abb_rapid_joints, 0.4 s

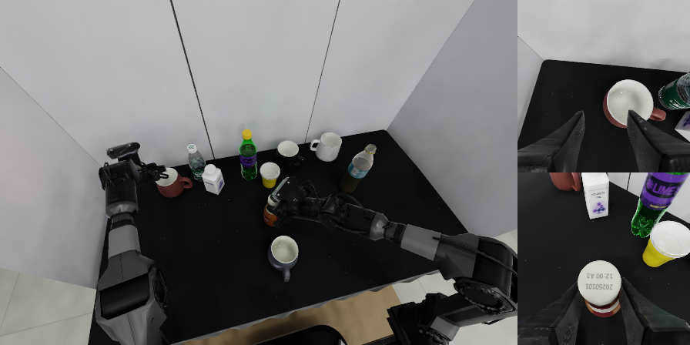R joints 42 101 -72 -1 18 0, 375 8 136, 56 47 -68, 65 -76 1, 37. L joints 8 119 -118 0 56 0, 551 384 164, 57 8 -82, 15 -99 0, 45. Camera 85 127 758, 55 -13 -82, -23 -97 0
T_ROB_R: MoveAbsJ [41.8,101.1,-71.6,-1.0,18.1,-0.1], vmax, fine, tool0;
T_ROB_R: g_MoveTo 36.7;
T_ROB_L: MoveAbsJ [7.9,119.5,-118.3,0.0,56.2,-0.4], vmax, fine, tool0;
T_ROB_L: g_MoveTo 45.4;

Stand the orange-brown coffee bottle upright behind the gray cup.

T_ROB_R: MoveAbsJ [41.9,101.1,-71.6,-1.1,17.9,0.0], vmax, fine, tool0;
T_ROB_R: g_MoveTo 73.6;
T_ROB_L: MoveAbsJ [7.6,122.8,-120.6,0.2,55.3,-0.8], vmax, fine, tool0;
T_ROB_L: g_MoveTo 45.9;
